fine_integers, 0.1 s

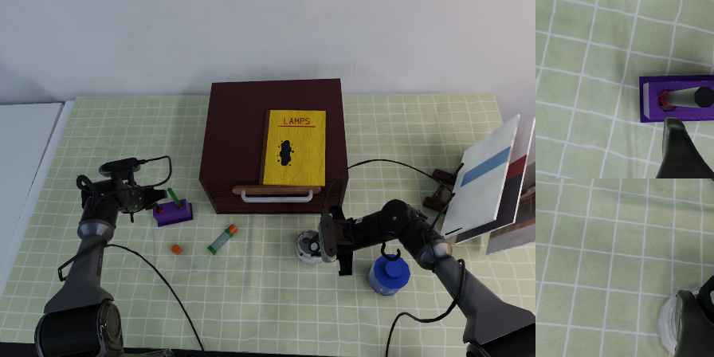R 257 -38 163, 0 64 -77, 99 13 10, 24. L 364 379 154, 39 8 -92, 22 -98 1, 30. Camera 3 -11 945, 47 10 -88, 7 -99 -8
25699,-3761,16321,-16826,-19832,-7167,2398,36406,37905,15374,-30207,-3321,-6365,3033

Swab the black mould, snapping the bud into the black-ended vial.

25717,-3776,16320,-16832,-19828,-7161,0,37387,37992,14168,-30170,-3262,-6440,2972
